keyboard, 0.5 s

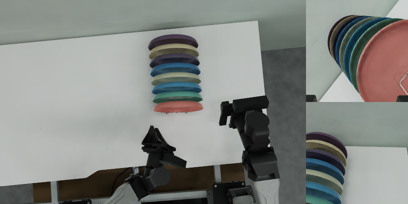R 253 1068 49, -12 63 77, 99 2 14, 73. L -1 1223 -31, 22 28 93, 65 68 -35, 23. Camera 1415, 0 100 6, 100 0 0

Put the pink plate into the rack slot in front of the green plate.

L> x1
